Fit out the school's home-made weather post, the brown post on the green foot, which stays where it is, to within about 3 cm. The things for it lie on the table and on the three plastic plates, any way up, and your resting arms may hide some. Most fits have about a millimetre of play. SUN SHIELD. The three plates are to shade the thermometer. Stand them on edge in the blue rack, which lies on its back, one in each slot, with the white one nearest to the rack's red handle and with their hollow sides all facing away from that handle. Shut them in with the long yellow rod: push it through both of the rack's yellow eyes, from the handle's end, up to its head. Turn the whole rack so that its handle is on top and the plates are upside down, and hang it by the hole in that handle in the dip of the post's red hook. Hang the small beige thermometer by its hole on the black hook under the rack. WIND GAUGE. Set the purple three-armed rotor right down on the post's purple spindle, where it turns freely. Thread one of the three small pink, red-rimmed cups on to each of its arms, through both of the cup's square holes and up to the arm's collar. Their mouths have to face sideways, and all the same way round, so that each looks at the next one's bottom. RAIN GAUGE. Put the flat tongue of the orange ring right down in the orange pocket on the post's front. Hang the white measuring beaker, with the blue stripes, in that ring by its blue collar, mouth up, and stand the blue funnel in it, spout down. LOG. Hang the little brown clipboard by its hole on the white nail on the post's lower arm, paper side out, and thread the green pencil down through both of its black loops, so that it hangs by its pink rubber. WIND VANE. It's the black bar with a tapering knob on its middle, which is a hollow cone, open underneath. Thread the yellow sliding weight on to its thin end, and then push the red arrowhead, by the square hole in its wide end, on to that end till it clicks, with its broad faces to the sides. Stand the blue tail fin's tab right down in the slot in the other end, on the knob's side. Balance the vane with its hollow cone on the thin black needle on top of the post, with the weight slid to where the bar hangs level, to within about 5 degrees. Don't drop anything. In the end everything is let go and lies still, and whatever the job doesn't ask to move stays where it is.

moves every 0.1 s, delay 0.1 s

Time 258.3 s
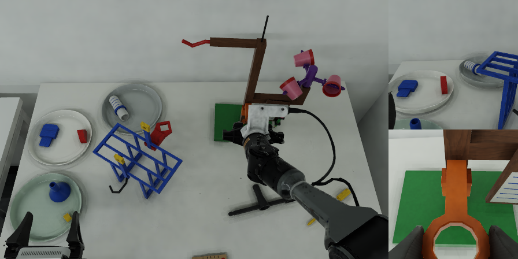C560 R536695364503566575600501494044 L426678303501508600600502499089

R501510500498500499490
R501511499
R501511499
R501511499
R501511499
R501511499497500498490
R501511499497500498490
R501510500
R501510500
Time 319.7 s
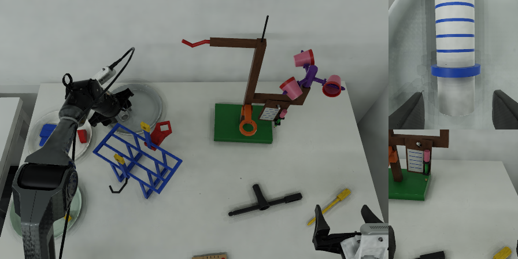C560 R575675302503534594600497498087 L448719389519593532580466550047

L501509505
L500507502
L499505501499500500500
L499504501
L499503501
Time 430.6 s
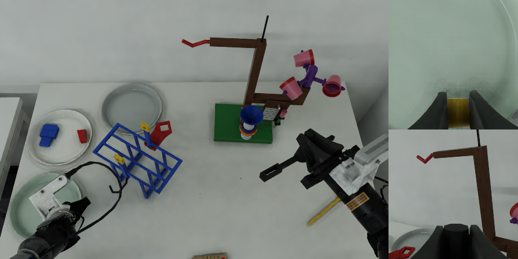C560 R553648331447499585584518552016 L416719315469585542577497563014

L504479500502492493490
L507481501503488489490
L511482501504485485490
L513483501504485483490
L517486500503486482490
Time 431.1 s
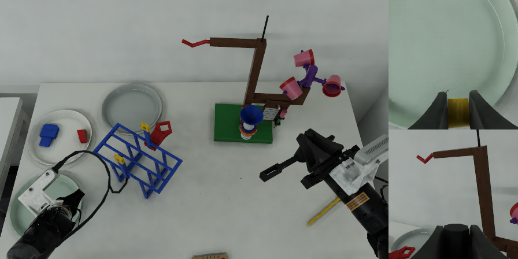C560 R553648331447499585584518552016 L418711314472588538566488574014

L519489499501486481490
L522496499498487481490
L523503498495487481490
L524507497493488481490
L525509497492488481490
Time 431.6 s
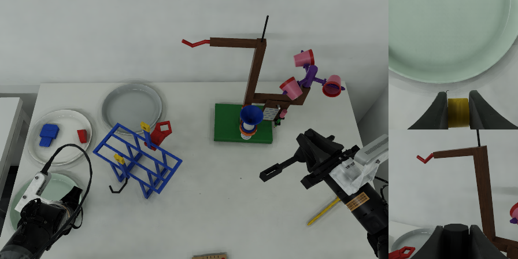C560 R553648331447499585584518552016 L425709309487595528544480587014

L525510498492488481490
L525510499491487482490
L524510499490487482490
L524510499490487482490
L522511499490486482490
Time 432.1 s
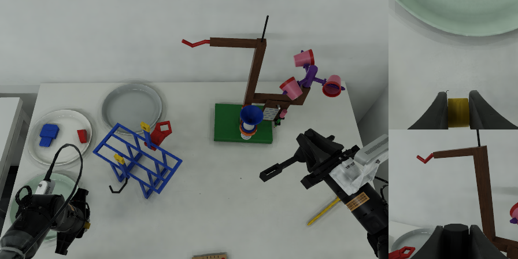C560 R553648331447499585584518552016 L433713305505599512525487596014

L521512499489486483490
L518511501490487485490
L515510501491488486490
L511512502495490490490
L507513502497493493490
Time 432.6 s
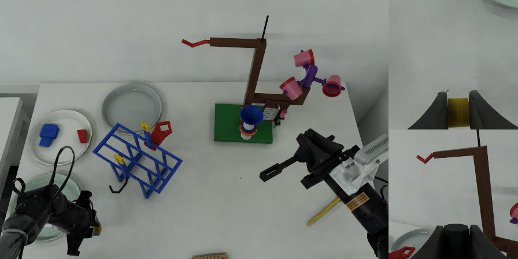C560 R553648331447499585584518552016 L439717303522598500509498600014

L505514502498494496490
L504512502499495497490
L503511502500495498490
L503511502500496498490
L503511502500496498490
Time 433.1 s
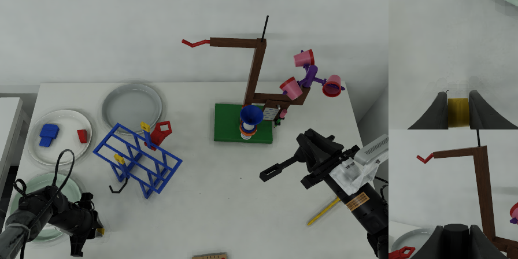C560 R553648331447499585584518552016 L440721303524597498506500600014

L503511502500497498490
L503510502500497498490
L503508502500497498490
L504505502500496498490
L504504501499496498490
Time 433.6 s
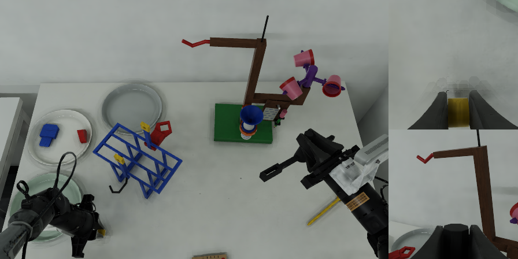C560 R553648331447499585584518552016 L440724303524597499507500600014

L503503501499496498490
L503503501499496498490
L503503501500496498490
L503502501500497499490
L502502501
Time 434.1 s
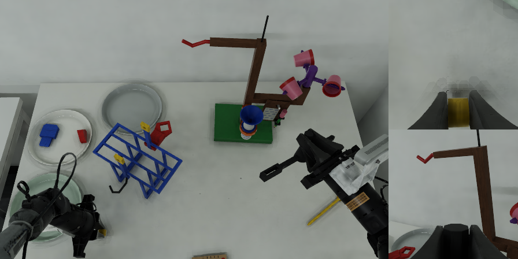C560 R553648331447499585584518552016 L440724303525597499505500600014

hold
hold
hold
hold
hold
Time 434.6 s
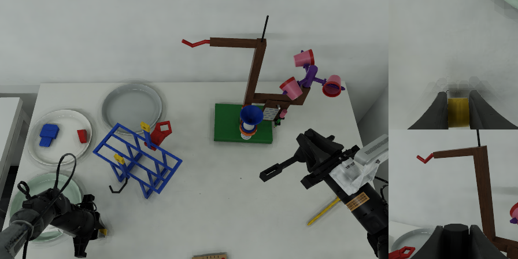C560 R553648331447499585584518552016 L441725303526597499503500600014

L500502500
L500504500
L500505500
L500505500
L500503500
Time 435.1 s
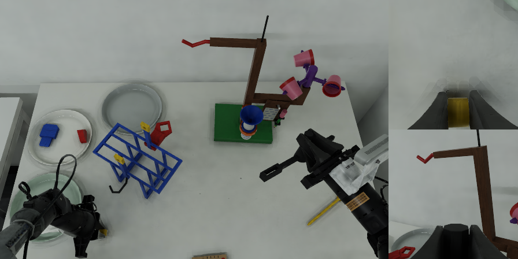C560 R553648331447499585584518552016 L440726303526597499502500600014

hold
L499502499
L499502499
hold
L500500500
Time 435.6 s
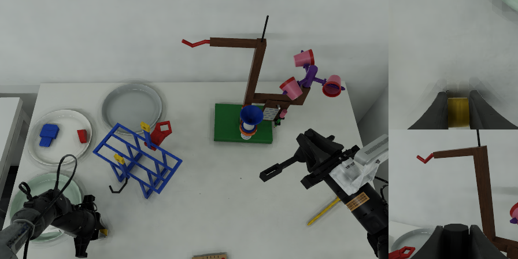C560 R553648331447499585584518552016 L441726303526597500503500600014

hold
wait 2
L500500500500500500518
L500500500500500500518
L500500500500500500513
hold
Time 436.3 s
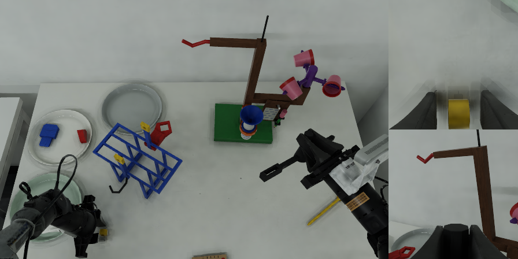C560 R553648331447499585584518552016 L441727303526597499503500600030

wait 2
L496487502501500500500
L493476504502500500500
L491469504
L490468503
L492474499
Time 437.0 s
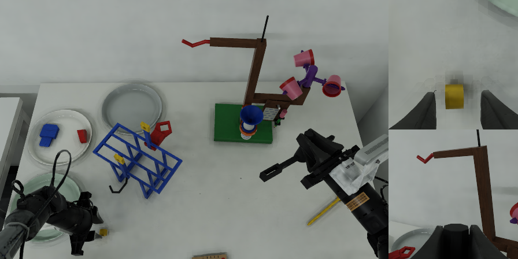C560 R553648331447499585584518552016 L439721304526596500503499600030

L494479497499500501500
L496487498
L497492500
L497495501
L497495502
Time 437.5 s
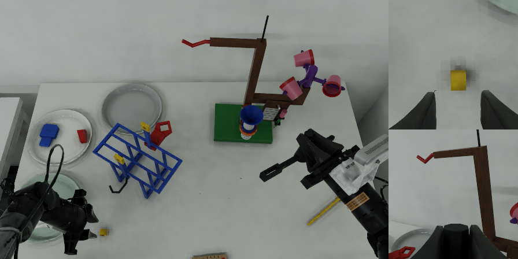C560 R553648331447499585584518552016 L438715303526597499504500600030

L497495502
L498496502
L499498501
hold
hold
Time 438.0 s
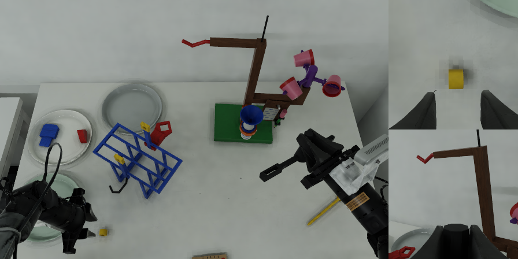C560 R553648331447499585584518552016 L437714304525597500503500600030

hold
L502501498503507501500
L503503496506513503500
L504503495508519505500
L503503495509521506500
L502502496509522507507
L502502496510523507507
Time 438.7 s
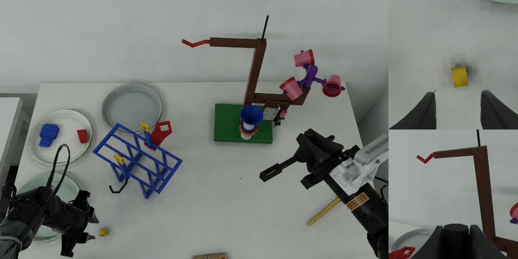C560 R553648331447499585584518552016 L438714302522598503521492597032

L502503496510523507508
L502503496510523507505
L501503498510523507506
L501504499510523508500
L501504500510523508506
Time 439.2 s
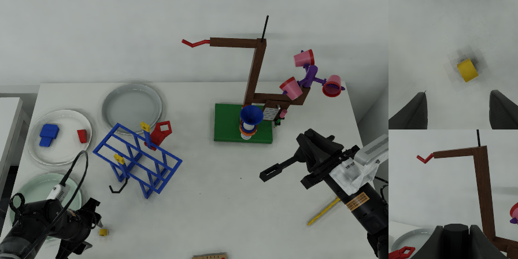C560 R553648331447499585584518552016 L439714299516598509550485585043

L501503500510523508505
L501503501510523508500
L502503502510524508500
L502503503509524508500
L502503504509524508500
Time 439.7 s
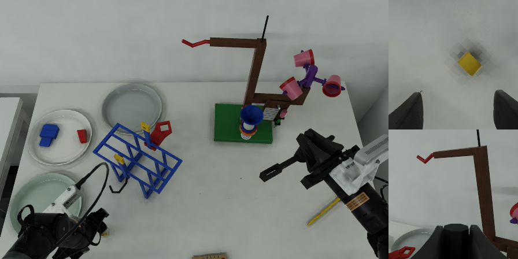C560 R553648331447499585584518552016 L440714298511598515574482565049

L502502505508525508500
L502502505508525508500
L503502506508525509500
L503502507508525509500
L503504507506525509500
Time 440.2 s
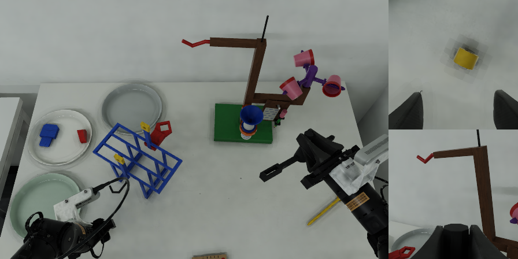C560 R553648331447499585584518552016 L440715297507598519592487538049

L503506507505525509500
L503505508505525509500
L504503510505524509500
L503501512505520508500
L503499514506516507500
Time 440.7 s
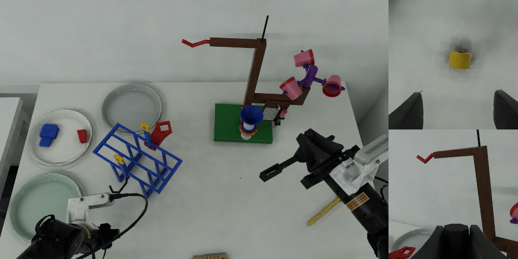C560 R553648331447499585584518552016 L440715298502598521600496509049

L503498513505510504500
L503498512505507502500
L504500510504505501500
L504500509503505500500
L504500510503504500500
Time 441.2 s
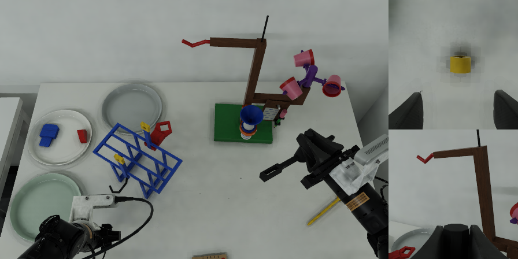C560 R553648331447499585584518552016 L440715299500597522600500501049

L503500510503504500500
L503500508503502500500
L502500505
L501500503
hold
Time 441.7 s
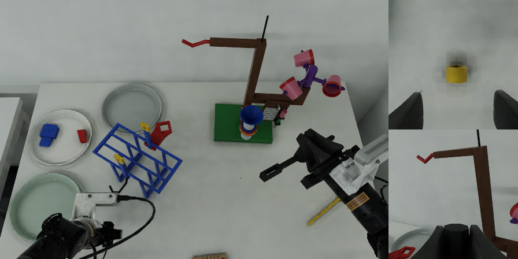C560 R553648331447499585584518552016 L441715301501597525600500497049

hold
hold
hold
L497510501498499499495
L495519502496498499495
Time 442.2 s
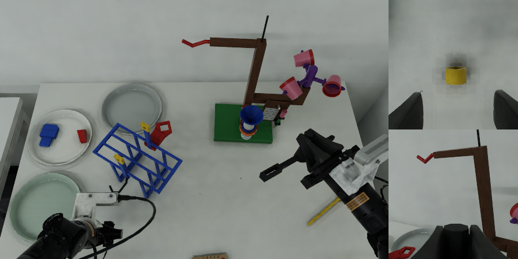C560 R553648331447499585584518552016 L441715301500597525600500497048

L495519501496499499500
L497520499497499499493
L498518498498499499493
L499518499
L499513498
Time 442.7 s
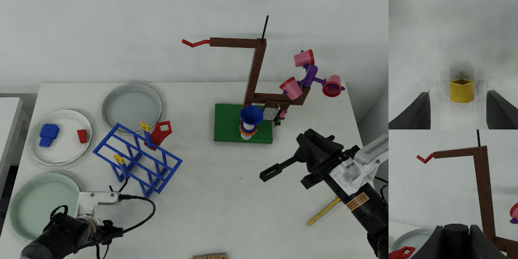C560 R553648331447499585584518552016 L440722303500597523600500496038

L499511498
L499510499
L499510499
L499510499
L500506499500499499500
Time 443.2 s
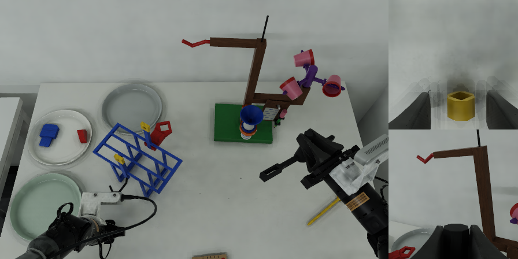C560 R553648331447499585584518552016 L441726304501597522600500496038

L501502499
hold
L499501497
L499500497
L499500497
L499500497
L499500497
L499500497
L499500498
L499500498
L499500498
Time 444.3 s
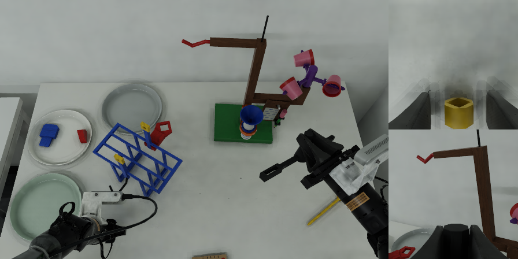C560 R553648331447499585584518552016 L441727305501597523600499497038

L499500498
hold
hold
hold
hold
L500501499500501500471
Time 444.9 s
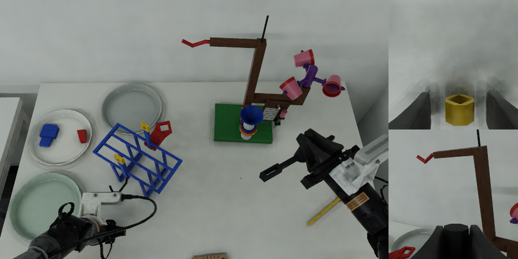C560 R553648331447499585584518552016 L441727304501597522600499498038

L500501499500501500471
L500500500500501500485
L500500500500501500491
L500500501500501500491
L500500500500500500491
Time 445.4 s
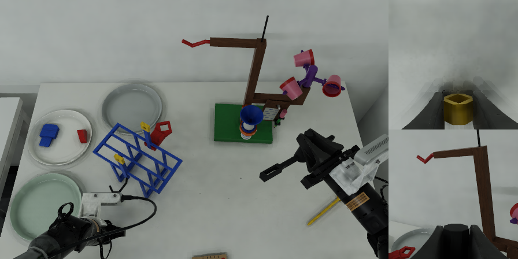C560 R553648331447499585584518552016 L441727304502598522600499496019

R490505494501497499490 L502485502501500499490
R480509489502493498490 L503470504502499499490
R480510489502493498490 L503470505
R480513488502493497490 L509467506503501496490
R478515488502492497490 L514465506505503493490
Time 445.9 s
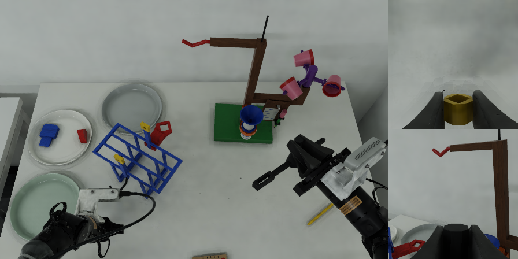C560 R548651328442499581580514558016 L441720305502597524600498497019

R484513491501494498490 L513472506505503494490
R483513491501494498490 L518472507505503492490
R481515490501494497490 L524470508506504490490
R479517489501493497490 L529466509507505488490
R481517489500493497490 L532465511507505487490
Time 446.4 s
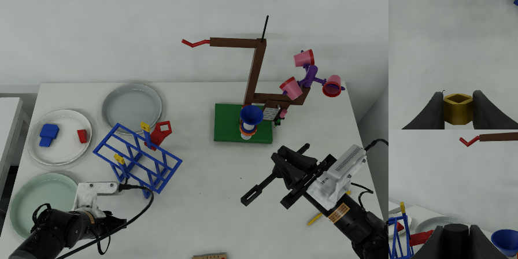C560 R539655324434500575575507566016 L448709306514595529599488494019

R482517490500493497490 L534464512506504486490
R482518489500492497490 L535462512505503485490
R486515491500494498490 L527470510504502488490
R485514490500494498490 L529472510502502487490
R483515488500493498490 L534471512500502486490
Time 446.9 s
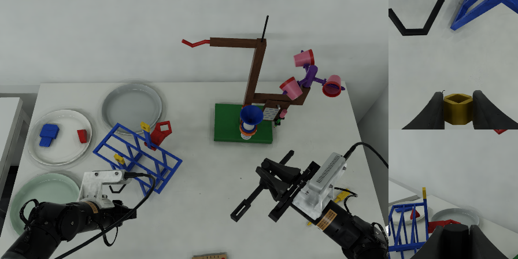C560 R532660320427502568568502573016 L458697309530590532595472490019

R481516487500492497490 L539468514500502484490
R480518486500491496490 L542468515498502483490
R480517485500491496490 L543469514497501482490
R480518485500491497490 L543469514496501482490
R481517485500491497490 L545472515494500481490
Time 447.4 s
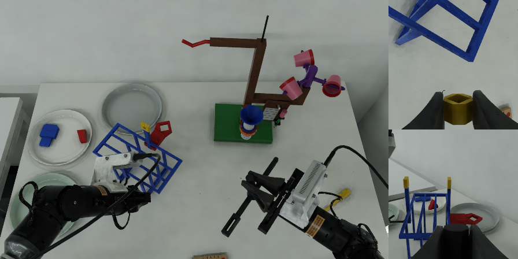C560 R524664314420505560560496580016 L472687313547584528588454490019

R482516486500492497490 L547475516492499481490
R484513487500492497490 L544479515492498482490
R486513489500493497490 L544481516492499483490
R488513490500494497490 L546481517492500483490
R488513491500495497490 L547481518492500483490
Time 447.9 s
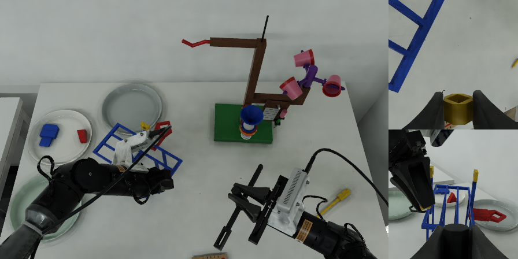C560 R518669310415508551551492586016 L487682319561576520578438498019

R490512491500495497490 L548480518494502483490
R492512492499496497490 L549480518497504484490
R492513493499496497490 L549479518498506484490
R494511494499497497490 L537479511499505487490
R497509496499498498490 L537478511501506487490
